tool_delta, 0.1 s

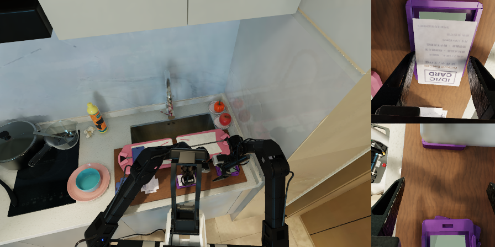R 142 1003 419, -73 67 -16, -21 0 98, 86. L 15 1025 390, 0 100 -1, 20 -1 -98, 52. Camera 1071, 1 82 57, 100 -1 0

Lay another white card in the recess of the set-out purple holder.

R502499501500500500499 L500499502500500500489
